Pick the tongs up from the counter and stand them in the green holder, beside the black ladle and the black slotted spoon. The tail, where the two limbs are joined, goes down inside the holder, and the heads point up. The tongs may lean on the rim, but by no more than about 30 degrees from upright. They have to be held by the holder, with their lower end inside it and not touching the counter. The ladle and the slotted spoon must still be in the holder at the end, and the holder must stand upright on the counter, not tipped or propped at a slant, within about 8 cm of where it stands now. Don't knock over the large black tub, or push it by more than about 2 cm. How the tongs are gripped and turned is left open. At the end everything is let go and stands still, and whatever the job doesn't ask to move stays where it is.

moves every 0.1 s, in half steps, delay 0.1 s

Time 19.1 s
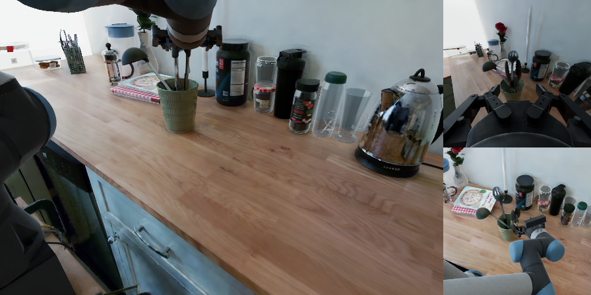C530 R479528418487543589599500514085

done
